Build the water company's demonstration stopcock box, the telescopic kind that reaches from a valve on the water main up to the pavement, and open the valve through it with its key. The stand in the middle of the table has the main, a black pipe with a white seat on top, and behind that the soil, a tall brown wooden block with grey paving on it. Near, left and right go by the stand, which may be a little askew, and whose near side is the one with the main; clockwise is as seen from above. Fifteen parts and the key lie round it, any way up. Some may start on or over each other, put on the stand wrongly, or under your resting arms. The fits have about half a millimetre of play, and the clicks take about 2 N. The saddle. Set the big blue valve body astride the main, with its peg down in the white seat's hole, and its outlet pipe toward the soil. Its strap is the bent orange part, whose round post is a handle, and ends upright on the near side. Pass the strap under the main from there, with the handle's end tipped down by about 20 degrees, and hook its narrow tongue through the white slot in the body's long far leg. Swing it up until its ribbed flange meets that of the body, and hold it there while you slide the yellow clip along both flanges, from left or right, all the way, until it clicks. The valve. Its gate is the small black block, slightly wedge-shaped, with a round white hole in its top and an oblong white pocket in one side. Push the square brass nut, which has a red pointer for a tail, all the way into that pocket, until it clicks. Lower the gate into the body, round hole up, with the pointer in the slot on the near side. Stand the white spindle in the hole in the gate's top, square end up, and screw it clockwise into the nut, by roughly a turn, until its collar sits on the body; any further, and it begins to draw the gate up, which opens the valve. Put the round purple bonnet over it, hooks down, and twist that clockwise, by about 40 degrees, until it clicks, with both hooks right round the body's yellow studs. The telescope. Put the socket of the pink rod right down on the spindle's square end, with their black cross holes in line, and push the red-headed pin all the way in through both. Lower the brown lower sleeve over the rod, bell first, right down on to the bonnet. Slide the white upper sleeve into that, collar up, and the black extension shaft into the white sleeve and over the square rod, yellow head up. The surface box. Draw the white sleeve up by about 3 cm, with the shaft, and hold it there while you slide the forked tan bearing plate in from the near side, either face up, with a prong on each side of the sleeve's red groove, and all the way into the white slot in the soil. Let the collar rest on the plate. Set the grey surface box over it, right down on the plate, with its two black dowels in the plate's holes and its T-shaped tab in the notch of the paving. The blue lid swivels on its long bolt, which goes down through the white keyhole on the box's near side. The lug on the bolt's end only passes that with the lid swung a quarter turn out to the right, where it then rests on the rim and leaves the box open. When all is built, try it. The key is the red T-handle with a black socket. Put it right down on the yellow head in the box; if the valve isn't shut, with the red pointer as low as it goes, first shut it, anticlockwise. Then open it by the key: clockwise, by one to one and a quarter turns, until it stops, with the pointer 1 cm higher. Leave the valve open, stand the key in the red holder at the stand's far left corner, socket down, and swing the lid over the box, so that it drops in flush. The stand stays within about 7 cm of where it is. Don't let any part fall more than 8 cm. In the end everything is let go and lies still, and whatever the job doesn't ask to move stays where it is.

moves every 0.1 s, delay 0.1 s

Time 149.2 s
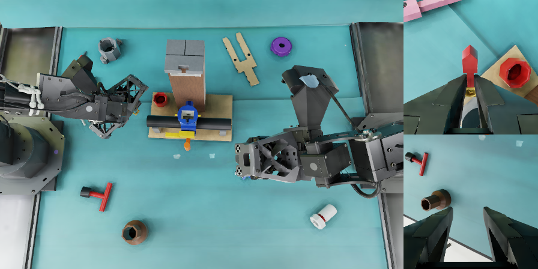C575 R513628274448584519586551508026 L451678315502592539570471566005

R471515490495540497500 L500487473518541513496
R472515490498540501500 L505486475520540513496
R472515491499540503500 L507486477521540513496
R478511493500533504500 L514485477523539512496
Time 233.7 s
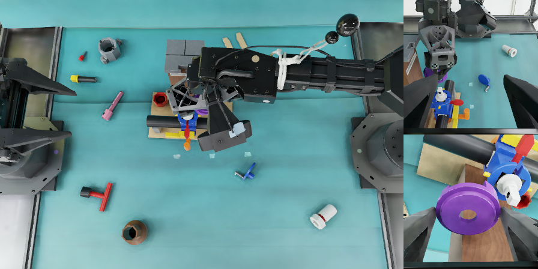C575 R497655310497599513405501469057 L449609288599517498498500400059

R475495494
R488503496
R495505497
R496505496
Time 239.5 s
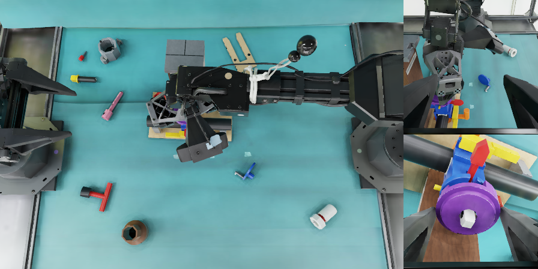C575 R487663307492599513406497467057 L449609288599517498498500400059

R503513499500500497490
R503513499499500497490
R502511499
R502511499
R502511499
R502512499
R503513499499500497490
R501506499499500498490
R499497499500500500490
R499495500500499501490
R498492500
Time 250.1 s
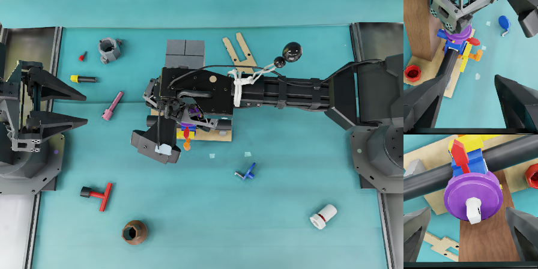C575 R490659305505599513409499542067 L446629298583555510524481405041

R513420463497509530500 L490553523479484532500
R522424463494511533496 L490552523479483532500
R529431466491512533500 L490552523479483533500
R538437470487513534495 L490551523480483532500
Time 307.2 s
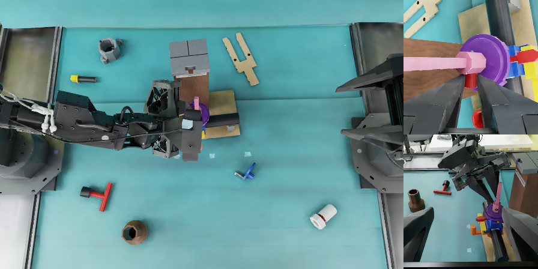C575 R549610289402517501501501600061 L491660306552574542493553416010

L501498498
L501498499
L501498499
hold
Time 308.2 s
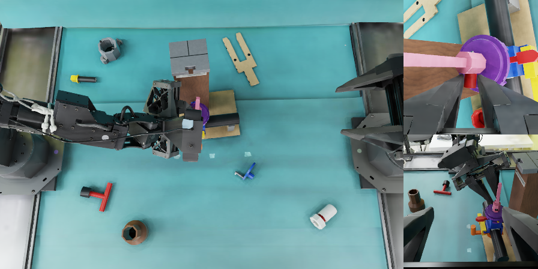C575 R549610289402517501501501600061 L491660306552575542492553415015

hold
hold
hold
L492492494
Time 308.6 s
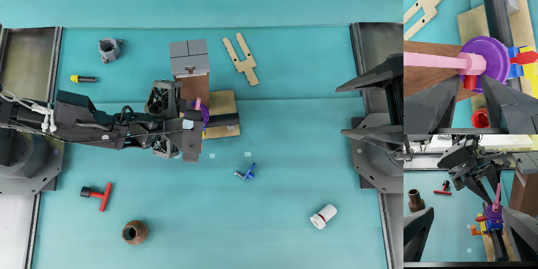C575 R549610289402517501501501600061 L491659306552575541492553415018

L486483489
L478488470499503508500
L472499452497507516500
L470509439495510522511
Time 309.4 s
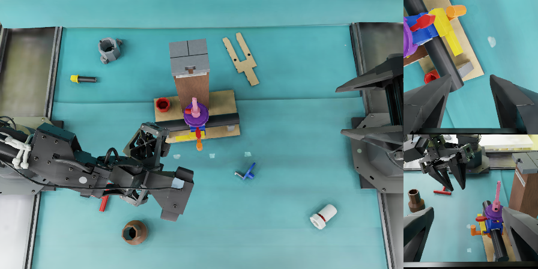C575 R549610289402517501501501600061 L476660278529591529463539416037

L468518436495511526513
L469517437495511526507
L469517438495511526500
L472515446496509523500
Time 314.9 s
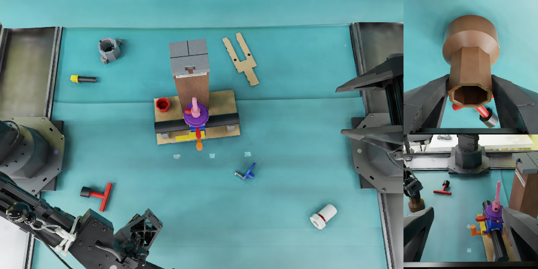C575 R549610289402517501501501600061 L455682241481596519427499432035

L515460522499510499490
L526451537499517498490
L532447549499520498490
L532446552500521498490
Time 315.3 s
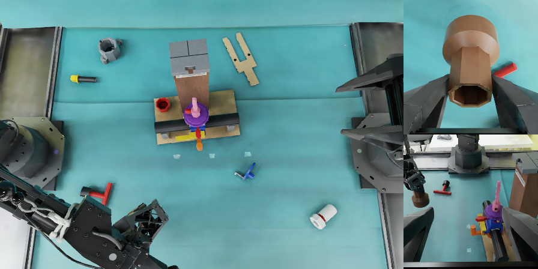C575 R549610289402517501501501600061 L460671249483596522417498444035

L531445552500521497490
L531444551500521497490
L531444551500521497490
L530444551500521498490
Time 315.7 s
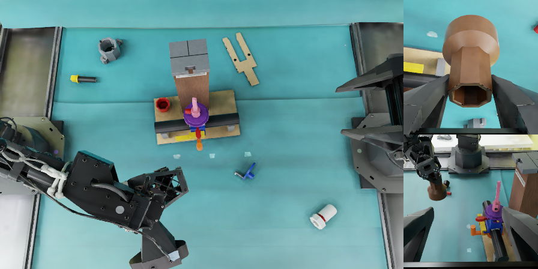C575 R549610289402517501501501600061 L471654267489596525405497470035

L530444552500521498490
L529444552500521497490
L529448550500519497490
L528454548500519499490
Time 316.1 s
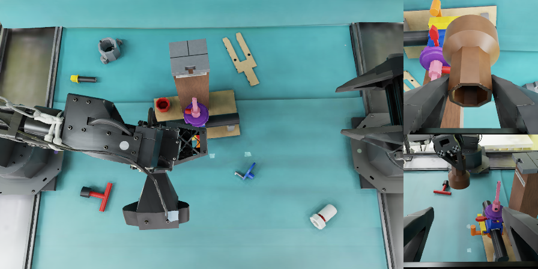C575 R549610289402517501501501600061 L482636285498597526400498498035

L525467542501514500490
L522476539501509499490
L520490532501505499490
L519499530
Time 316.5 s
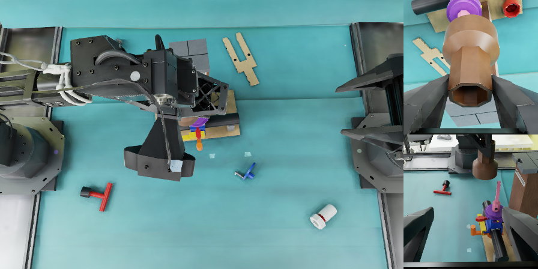C575 R549610289402517501501501600061 L490625300503597526401499515035

L512516519
L506528510
L502536503
L499536501
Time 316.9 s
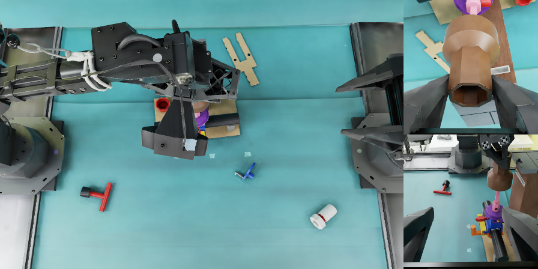C575 R549610289402517501501501600061 L495631307503596526401498516035

L497526501
L497517500
L497509501
L498506501
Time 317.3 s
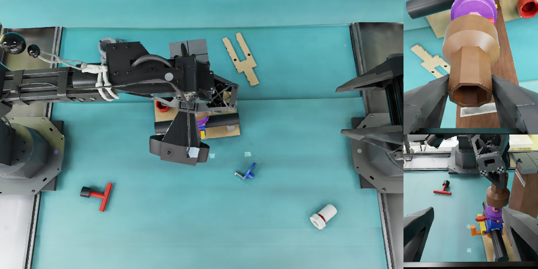C575 R549610289402517501501501600061 L495642307502596526401498517035

L497501501
L497498500
L498495500
L497494500
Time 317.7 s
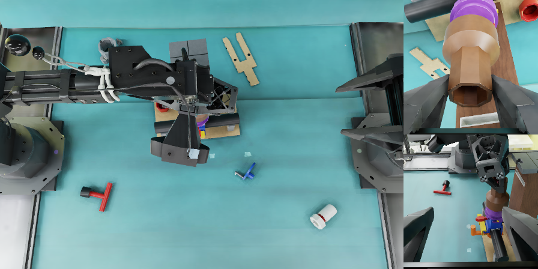C575 R549610289402517501501501600061 L495644307502596526401498517035

L497494500
L498495500
L498496500
L498498500
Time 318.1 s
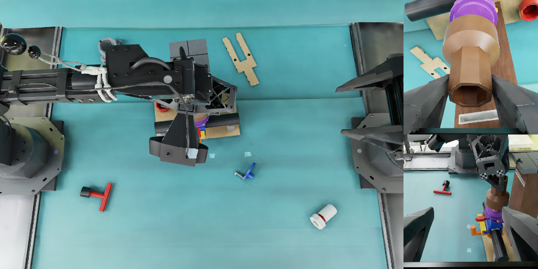C575 R549610289402517501501501600061 L494643307503596526401499516035

hold
hold
hold
hold
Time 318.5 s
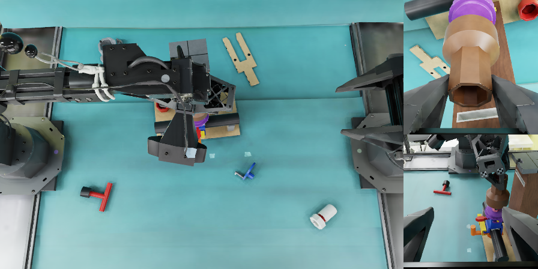C575 R549610289402517501501501600061 L494643307503596526401499516035

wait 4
L500502500
L500504501
L500506500
L500508500
L500507500
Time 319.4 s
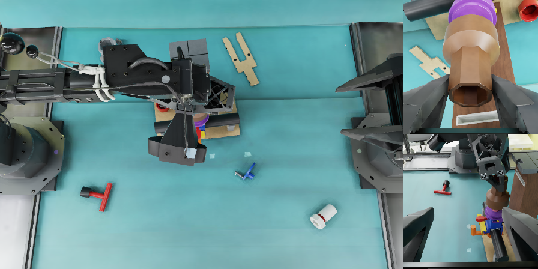C575 R549610289402517501501501600061 L494644307503596526401499516035

L500505500
L500503500
L500503500
L500503500
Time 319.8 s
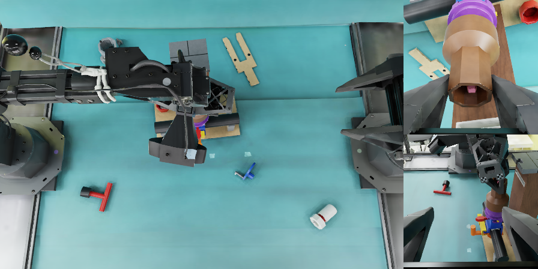C575 R549610289402517501501501600061 L494646307503596526401499516035

L500504499
L500504500
L500504499
L500504500
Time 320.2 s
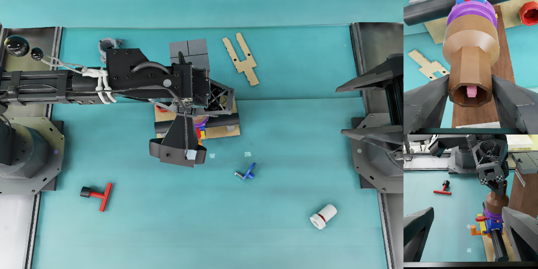C575 R549610289402517501501501600061 L494647307503596526401499516035

L500506500
L500508500
L500509499500500501490
L500509499
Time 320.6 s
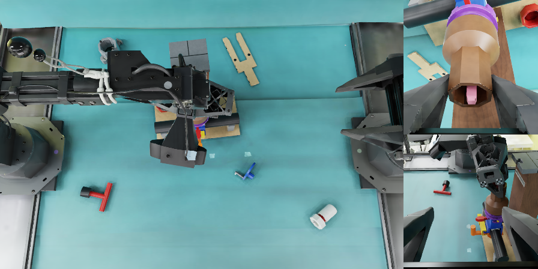C575 R549610289402517501501501600061 L494649307503596526401499516035

L500508500
L500507500
L501506500499500502490
L500507500
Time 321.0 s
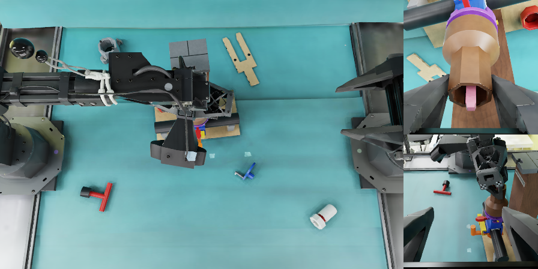C575 R549610289402517501501501600061 L494650307503597526401499516035

L500507501
L501509500
L502509499
L501510499
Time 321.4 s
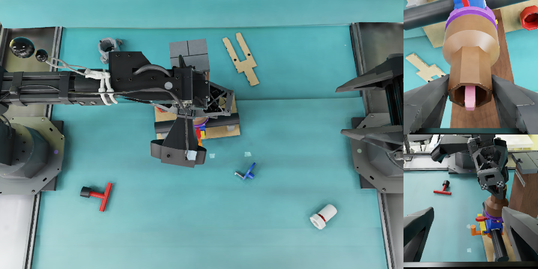C575 R549610289402517501501501600061 L494650307503597526401499516035

L501511499
L501510499
L501510499
L500508499500500502490
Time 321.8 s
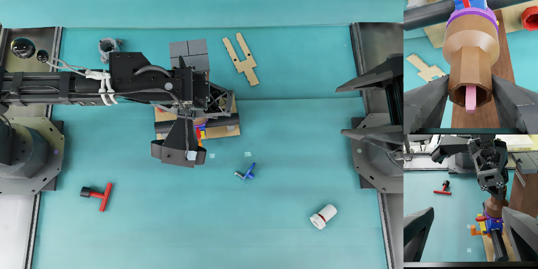C575 R549610289402517501501501600061 L494651307504597526401500516035

L500505499500500501490
L500506499
L501505499
L500505499
L500504499
L501504499
L500504500
L501504499
L501504499
L500504500
L500503499
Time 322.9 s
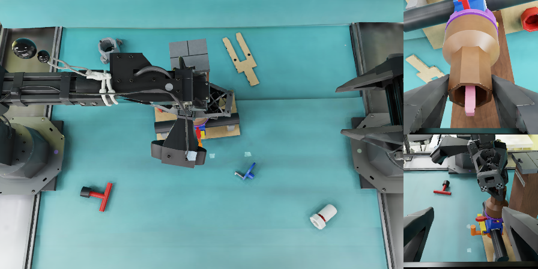C575 R549610289402517501501501600061 L494651307503597526401499516035

L500502499
L500502500
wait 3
L500502499
hold
R502512493502497493500 L500501500500500500516
R504525485504495485500 L500501500500500500516
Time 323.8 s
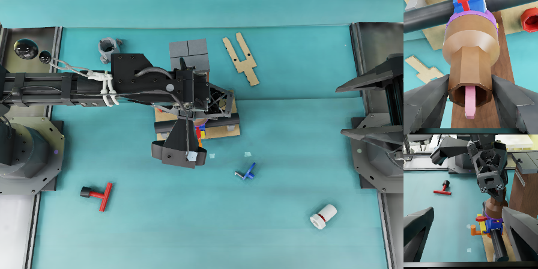C575 R549610289402518501501501600061 L494652307503597526401499516035

R506542472507491475495 L499488496500500500514
R507551464511488469495 L499473493
R508557463514486465495 L496454483499498496500
R510559465515487464500 L493440474498497492500
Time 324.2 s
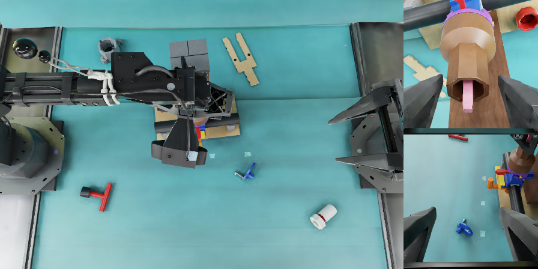C575 R552627278413549492488495599056 L493649306500597526401497514050

R511559465514488463500 L481439464494489480500
R512559462513487463500 L470444458491483470500
R513559462513487463500 L464453462486480466507
R513558462512487463500 L464462466483480467507
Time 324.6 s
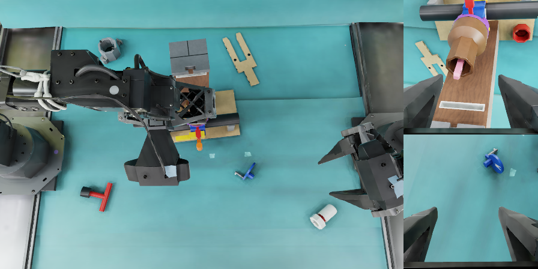C575 R556649266446584493469488594054 L486632295519596520402520497051

R513557461512487463500 L465467473480480468507
R513556462511487463500 L467469477478480469500
R512550466510488467500 L469469482476481471500
R512543469508490471500 L469472484474481473500
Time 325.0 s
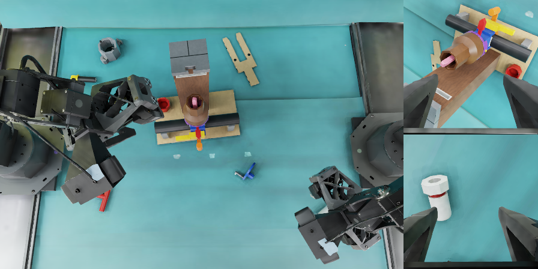C575 R560671253491600503449493586054 L474621286550586508421550464059

R509532479505493481500 L470474489473481474500
R507524488503496489500 L472473492472482474500
R503510494500498496500 L473474495471484475500
R500501496 L474475499470485476500
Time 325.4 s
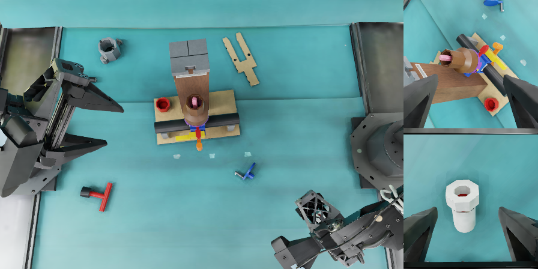C575 R564684247515598510443500582054 L463611282575566498452552430059

R499496497 L475475503469485476500
R499494498 L475477507468484477500
R499494498 L476477510468485477500
R499494498 L476478512469487477500
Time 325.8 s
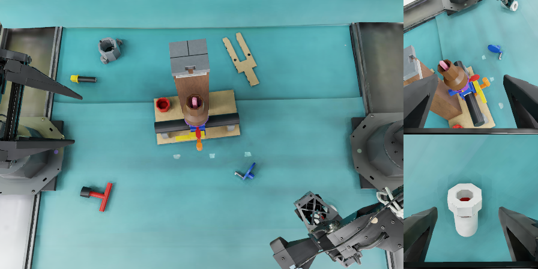C575 R564685247516598510442501582054 L452602283592539493480529406059

R500495499 L481482514475489481500
R500495499 L487487514480490485500
R499496499 L495494509489494492500
R500498499 L501499503495497497500
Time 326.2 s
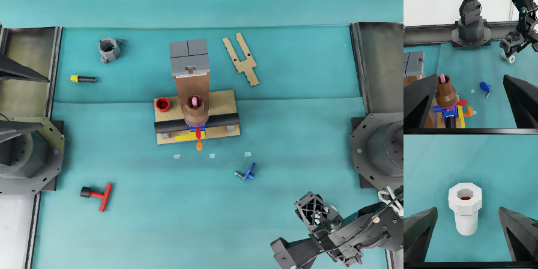C575 R563684246515598509442501581054 L444595288599516498497502400059

L504502501
L504501499
L505502499
L505502500
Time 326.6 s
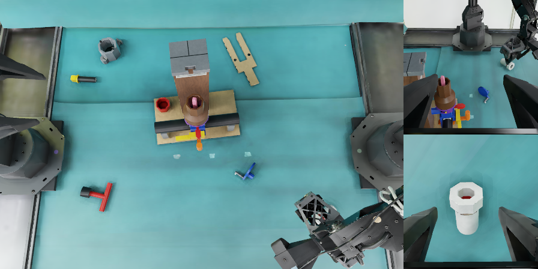C575 R564684246515598509442501581054 L444594288599513499499499400059

L505503500
L503502500
L503501500
hold
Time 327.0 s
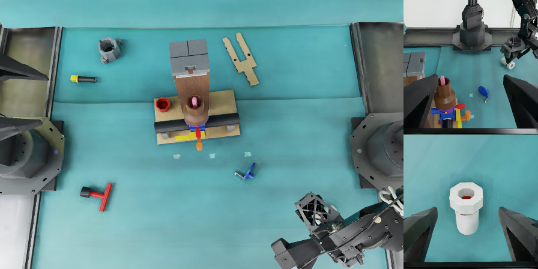C575 R563684246515598509442501581054 L445595288599514499499499400059

hold
hold
hold
R503505502501500501500
R507512504501499501500
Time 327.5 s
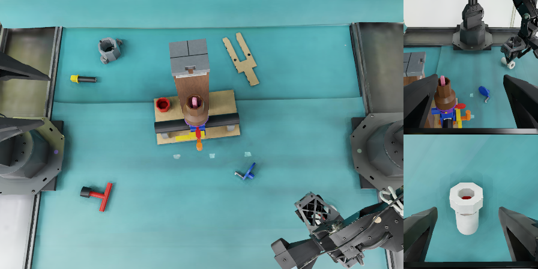C575 R563684246514599509442501581054 L445595288599514499499499400059

R509518505
R508520505
R507520506
R507520507502501498500
